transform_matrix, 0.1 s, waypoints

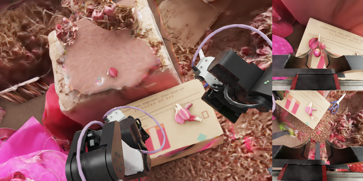R 220 -146 381, 47 18 -86, 38 -93 1, 57. L 369 157 209, 77 9 -63, 13 -99 1, 43. Camera 2 3 1114, 49 6 -87, -46 -83 -31
right matrix: 0.798 0.376 0.471 0.220 0.328 -0.927 0.185 -0.146 0.506 0.007 -0.863 0.381; gripper: 0.057
left matrix: 0.621 0.126 0.774 0.369 0.087 -0.992 0.091 0.157 0.779 0.010 -0.627 0.209; gripper: 0.043

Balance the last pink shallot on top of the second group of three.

right matrix: 0.797 0.373 0.475 0.219 0.322 -0.928 0.188 -0.145 0.511 0.003 -0.860 0.381; gripper: 0.058
left matrix: 0.639 0.118 0.760 0.380 0.072 -0.993 0.094 0.150 0.766 -0.005 -0.643 0.292
